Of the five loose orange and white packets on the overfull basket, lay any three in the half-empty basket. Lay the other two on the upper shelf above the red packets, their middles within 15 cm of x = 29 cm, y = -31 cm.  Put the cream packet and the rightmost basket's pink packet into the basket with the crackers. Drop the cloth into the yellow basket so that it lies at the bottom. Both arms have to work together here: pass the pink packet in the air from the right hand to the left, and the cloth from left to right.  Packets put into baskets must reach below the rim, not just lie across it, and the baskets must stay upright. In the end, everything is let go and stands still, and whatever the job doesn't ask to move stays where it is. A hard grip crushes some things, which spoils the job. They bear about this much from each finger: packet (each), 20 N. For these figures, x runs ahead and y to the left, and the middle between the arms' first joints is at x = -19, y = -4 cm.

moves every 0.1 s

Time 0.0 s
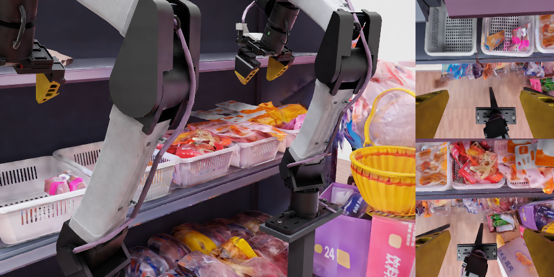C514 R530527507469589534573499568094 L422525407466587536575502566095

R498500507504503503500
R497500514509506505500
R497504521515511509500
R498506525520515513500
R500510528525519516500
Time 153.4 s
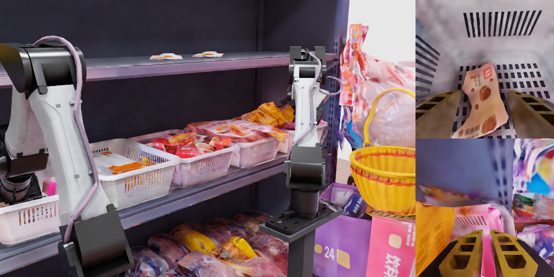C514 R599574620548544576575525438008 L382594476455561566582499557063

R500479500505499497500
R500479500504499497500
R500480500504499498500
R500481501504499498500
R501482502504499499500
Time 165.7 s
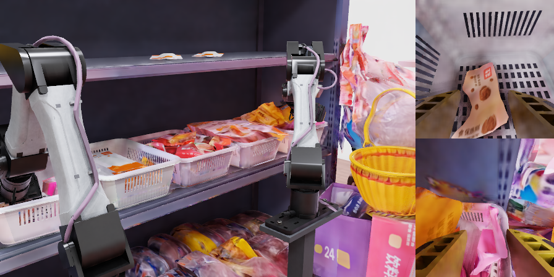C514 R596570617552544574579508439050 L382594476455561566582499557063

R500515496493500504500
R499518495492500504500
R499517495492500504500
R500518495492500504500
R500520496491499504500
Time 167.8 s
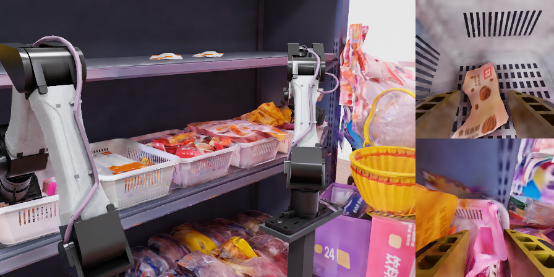C514 R596573617551544574580509440044 L382594476455561566582499557063

R500489496
R500489496
R500489496
R499488497
R499487499
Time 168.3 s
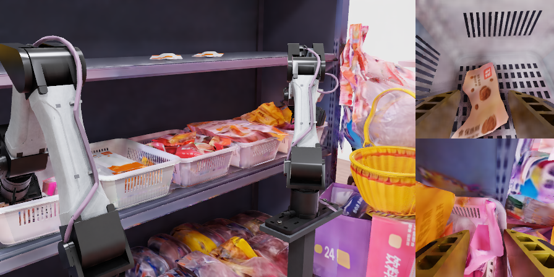C514 R597573616552544573580507440044 L382594476455561566582499557063

R500488500
R500493500
hold
R499502501
R500503501
R500502500
R500502500
R500502501
R500502501
R500502501
R500502501
R500502501
R499502501
R499502501
hold
R500502500
R500505500499500501500
R500508499497500502500
R499511499496501503500
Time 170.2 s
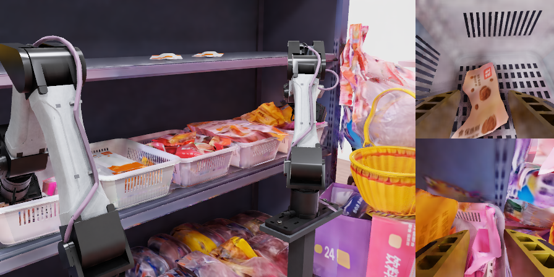C514 R597571615552543574579507440044 L382594476455561566582499557063

R499511499496500503500
R498512500495501503500
R499513501494501504500
R498511502495500504500
R499515501494500504500
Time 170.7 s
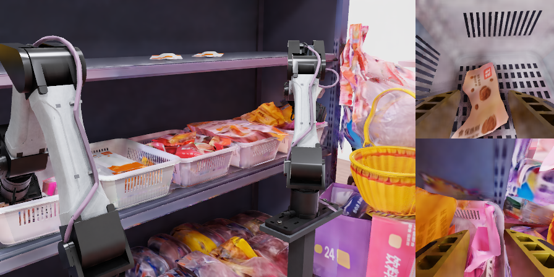C514 R597571615552546572579507439044 L382594476455561566582499557063

R498520500493500505500
R498520501493500506500
R498518502493499506500
R498517502494499505500
R498516501495499504500
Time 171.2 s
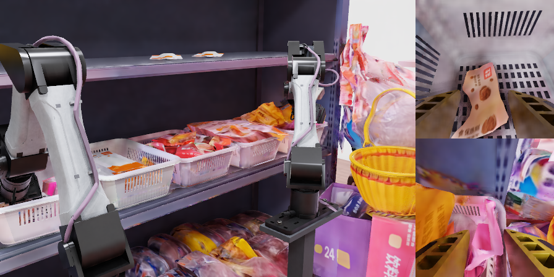C514 R596573615550551570579507439044 L382594476455561566582499557063

R499517501495500504500
R499516501496500504500
R500514502497500503500
R500512501497500503500
R500511502497500503500
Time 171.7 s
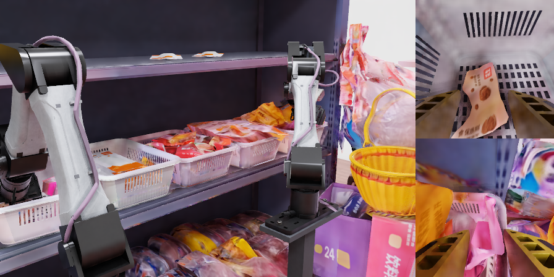C514 R596574615550553569578506438044 L382594476455561566582499557063

R500511502497500502500
R500511501498499502500
R500511500498499502500
R499510499
R499509499
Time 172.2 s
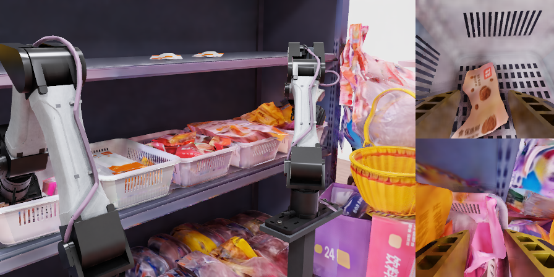C514 R596575616549554569578508438044 L382594476455561566582499557063

R499509499
R499508499
R500500500500500500500
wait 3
R500500500500500500495
R500501500500500500495
hold
R500502500500501501500
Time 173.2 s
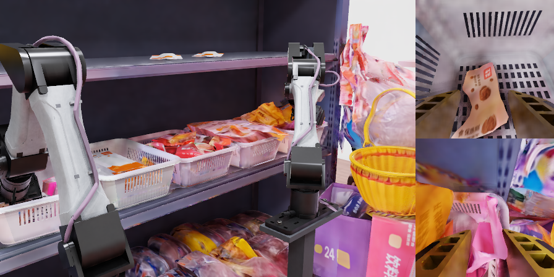C514 R596575616548554569579508439039 L382594476455561566582499557063

R500502499
R500503499500501502500
R500503499
R500503499
R500503499
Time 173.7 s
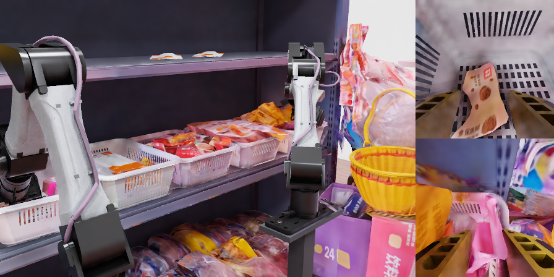C514 R596575616548554569578510438039 L382594476455561566582499557063

R500503499
R500503499
R500503499
R500503499
R500503499
R500502499
R500502499
R501502499
R500502499
R500502499
R500502499
R500502499
hold
R500502499
R500502499
R500502499
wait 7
R500501500499500501495
R499501500499500501495
R499501500499500501495
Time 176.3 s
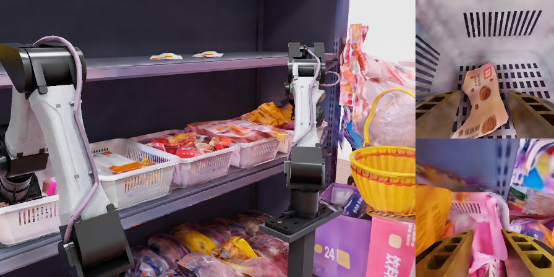C514 R596575616548555569578510438034 L382594476455561565582499557063

hold
hold
hold
hold
R498500501
R498500501499499499500
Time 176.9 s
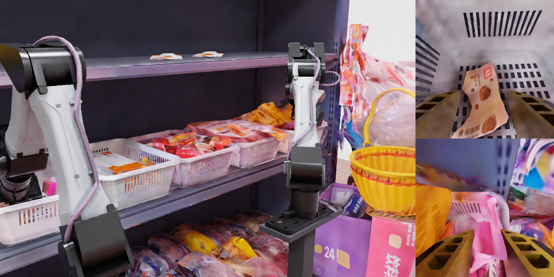C514 R596576616547555568578510438033 L382594476455561565582499557063

R497501502499499498495
R497501502499498498495
R498501501499499498495
hold
hold
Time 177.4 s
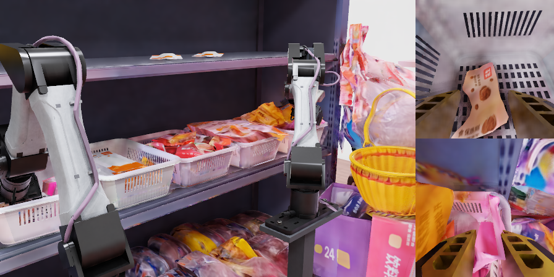C514 R596576617547556569578510438026 L382594476455561565582499557063

hold
hold
R499500500
R500500501
R500500501499500499495
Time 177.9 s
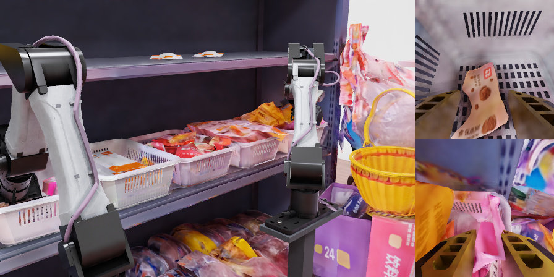C514 R596576617547556569579509439025 L382594476455561565582499557063

R500500501499500499495
hold
hold
hold
hold
R501500500500501500495
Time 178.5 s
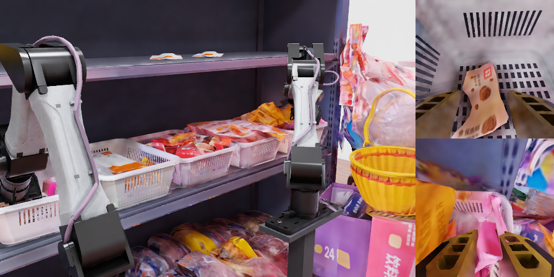C514 R595576617547556569579508439021 L382594476455561565582499557063

R500499500500501500495
hold
hold
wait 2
R500500500500500500495
R500500500500500500495
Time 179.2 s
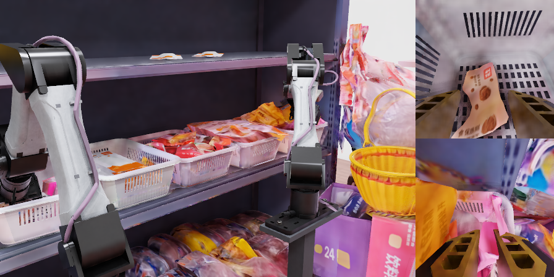C514 R595576617547556568579508439016 L382594476455561565582499557063

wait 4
R500499500
R499498500
R499498500
R500497500
R500496500
R500495500
R500495500
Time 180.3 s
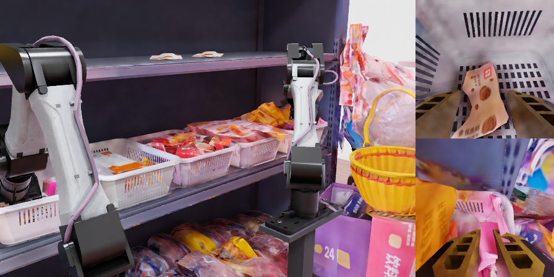C514 R595576617547556568579507439015 L382594476455561565582499557063

R500496500
R500496500
R500496500
R500496500
R500496500
R500496501
R500496500
R500496500
R500496501
R500496501
R500496501
R500496501
R500497501
R500496501
R500497501
R500497501
R500497501
R500497501
R500497501
R500497501
R500497501
R500497501
R500497501
R500497501
R500497501
R500497501
R500497501
R500496501502500499500
R500495501
R500495500
R501494500
R501494500503500499500
R501494500503500499500
R500494500503500499500
R500494500
R500494500
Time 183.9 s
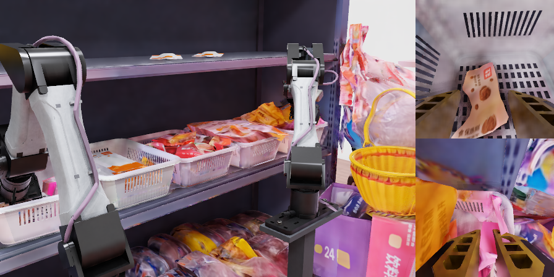C514 R595576617547556568579507439015 L382594476455561565582499557063

R501494500
R500494500
R500494501
R500495501
R501495500
R501495500
R501495500
R500495501
R500496501
R500496501
R501496501
R501496501
R500496501
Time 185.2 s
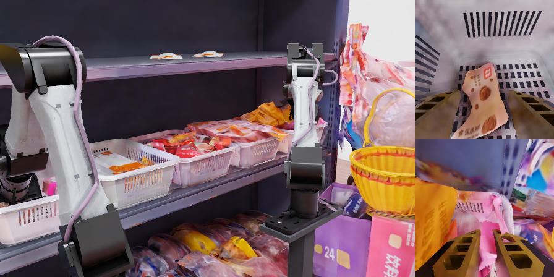C514 R595575617547555569579507439015 L382594476455561565582499557063

R500496501
R500497501
R501497501
R500497501
R500497501
R500497501
R500498501
R500498501
R500498501
R500498501
R500497502501500499500
R500496502502500498500
R500495502503500498500
R501494503504500497500
R501494503504501497500
R501494503505501497500
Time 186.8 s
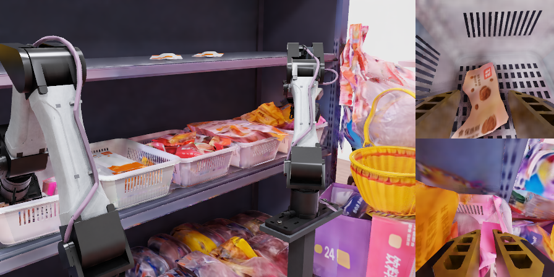C514 R595573617549553569579507439015 L382594476455561565582499557063

R501495503505501497500
R499496503505500497500
R499500502503500498500
R498503501
R497505501
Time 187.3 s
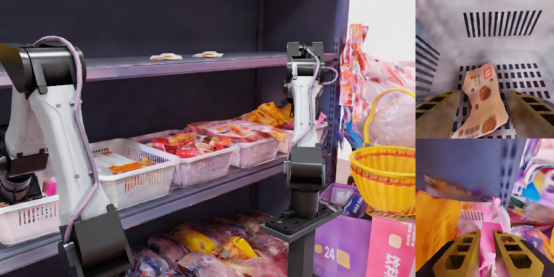C514 R596571618551549571579508439014 L382594476455561565582499557063

R497506500
R497506500
R497506500
R498504500
R499503500
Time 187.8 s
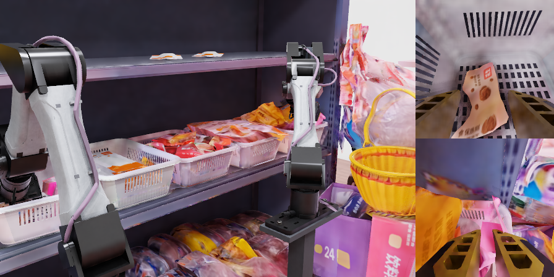C514 R595571618550548572579508439014 L382594476455561565582499557063

R500503500
R500503500
R500502500
R500502500
R500502500
R500502500
R500502500
R500502500
R500502500
R500502500
R500502500
R500502500
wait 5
R501498501501499499500
R501495502503499497500
R502493503504499495500
R502491503506499494500
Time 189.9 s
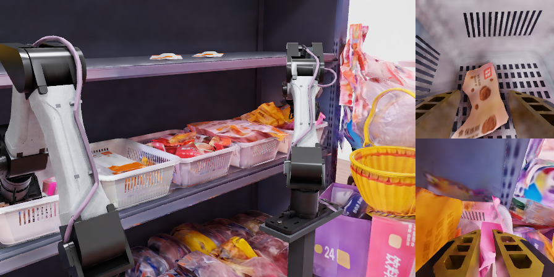C514 R596571618551546573580507440014 L382594476455561565582499557063

R502488503506499494500
R502486503507499493500
R502483503507499493500
R502482503508499492500
R502481502507499493500
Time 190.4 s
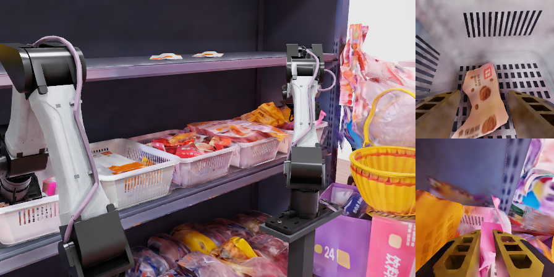C514 R596570619553539575581503441014 L382594476455561565582499557063

R502480502507499493500
R502480502507499494500
R502480502506499495500
R501483501506499496500
R501485500505500496500
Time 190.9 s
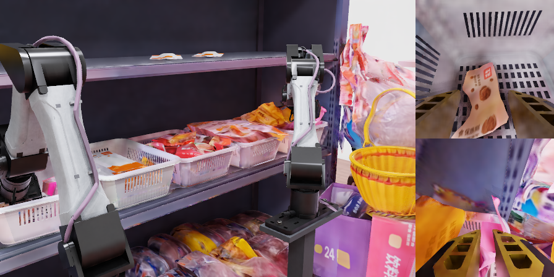C514 R597568620554533577582501442014 L382594476455561565582499557063

R501487499504500497500
R501487499504500498500
R500488500504500499500
R500489499503500499500
R500489500
